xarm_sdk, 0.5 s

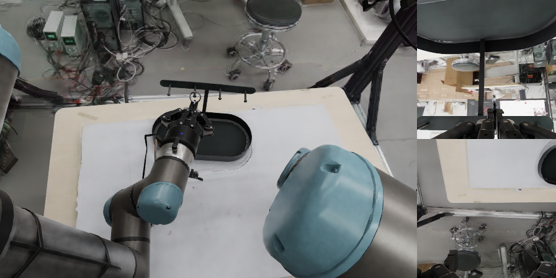R 377 -495 412, 47 1 -88, -1 100 0, 87. L 339 -94 166, 90 -35 -26, 36 93 1, 6. Camera -112 3 760, 50 -17 -85, -17 -98 9
right.set_servo_cartesian([377.4, -495.0, 412.1, 179.8, 28.2, -179.7])
right.set_gripper_position(847)
left.set_servo_cartesian([338.7, -94.0, 166.3, 178.5, 74.9, 157.2])
left.set_gripper_position(57)

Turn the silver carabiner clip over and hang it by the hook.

left.set_servo_cartesian([321.8, -86.9, 188.8, 202.8, 66.3, 183.2])
left.set_gripper_position(0)
